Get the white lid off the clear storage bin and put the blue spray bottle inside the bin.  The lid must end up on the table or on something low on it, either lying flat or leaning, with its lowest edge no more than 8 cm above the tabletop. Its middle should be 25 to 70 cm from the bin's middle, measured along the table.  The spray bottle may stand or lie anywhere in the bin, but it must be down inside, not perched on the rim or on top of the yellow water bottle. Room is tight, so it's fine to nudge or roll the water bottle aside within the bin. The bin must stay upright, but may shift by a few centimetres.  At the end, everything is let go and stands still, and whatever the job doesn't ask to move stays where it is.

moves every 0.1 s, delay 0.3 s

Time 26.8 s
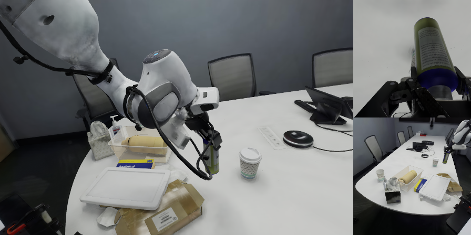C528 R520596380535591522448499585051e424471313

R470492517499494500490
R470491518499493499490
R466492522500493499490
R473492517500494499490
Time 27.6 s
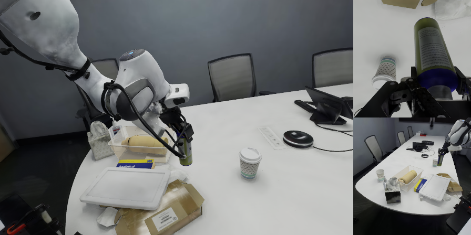C528 R498596395529592526435499576051e416467317

R474492518500494498490
R472492519500494498490
R468492523500493498490
R475492518500495499490
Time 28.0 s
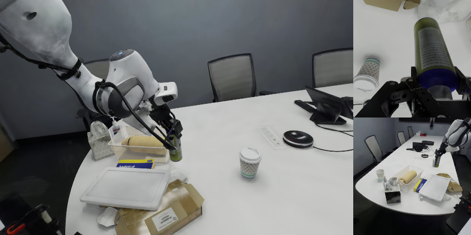C528 R489596401527592528430499572051e413466319

R474492519500495499490
R473492520500495498490
R467492524500493498490
R474492519500495498490
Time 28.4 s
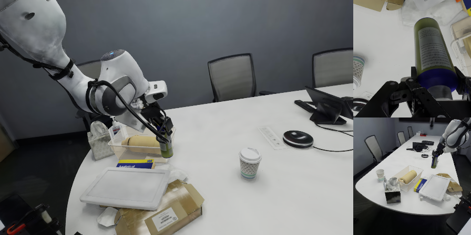C528 R479596408525592530425499566051e411465321

R473492520500495499490
R473492520500495498490
R469492523500494498490
R476492518500495499490
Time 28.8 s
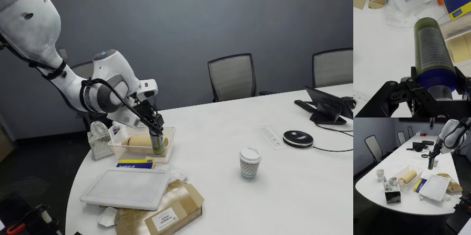C528 R470596415523592531421499561051e408465324

R475493520501495499490
R474493521500494499490
R469493525500493499490
R475494521500495499490
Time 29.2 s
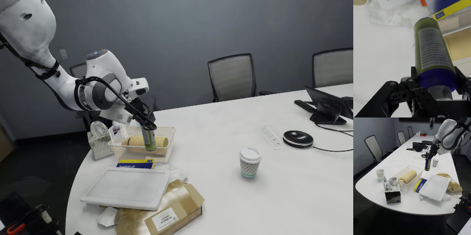C528 R460596422521592533417499555051e405465326

R474494523500495499490
R474495525500494498490
R470495530500493498490
R479495525500495499490
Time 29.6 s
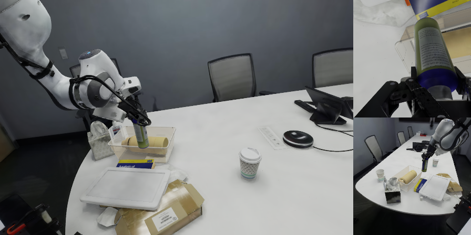C528 R450596428518592535413499549051e403465328

R479496527500495499490
R478498529500495499490
R473499533499494499490
R479500528499495499490
